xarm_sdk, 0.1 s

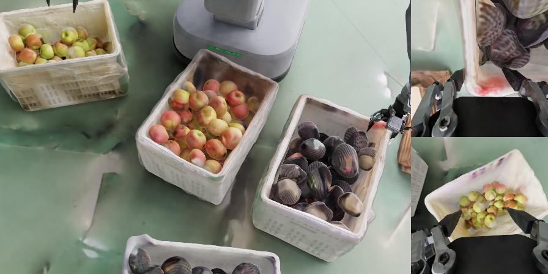R 235 -624 404, 39 -4 -92, 11 -99 9, 101. L 264 676 259, 19 -10 -98, -10 -99 8, 78. Camera 1193 262 1496, -48 -13 -86, -33 94 4
right.set_servo_cartesian([234.5, -624.5, 404.4, 174.6, -22.3, 8.6])
right.set_gripper_position(845)
left.set_servo_cartesian([263.7, 675.9, 259.1, 175.4, -11.2, -5.0])
left.set_gripper_position(656)

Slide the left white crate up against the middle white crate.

right.set_servo_cartesian([234.8, -624.5, 404.6, 174.5, -22.2, 8.5])
right.set_gripper_position(849)
left.set_servo_cartesian([259.7, 639.2, 257.0, 171.8, -11.3, -5.2])
left.set_gripper_position(612)
